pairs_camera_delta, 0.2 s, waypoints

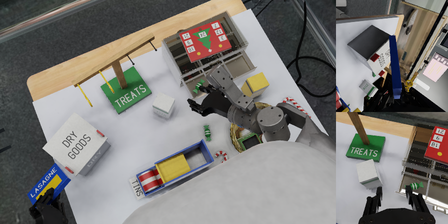R 82 -46 931, -61 -31 73, 66 -71 25, 45. L -266 190 768, -12 -64 76, -53 -61 -59, 12. Camera 1012, 0 -27 -96

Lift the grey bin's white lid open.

R: position x=-30 y=+10 z=-9 rotation rx=+1.1 ry=-3.6 rz=-5.7 grip=-1 | L: position x=-14 y=+16 z=+30 rotation rx=-3.2 ry=+4.4 rz=-1.9 grip=-12
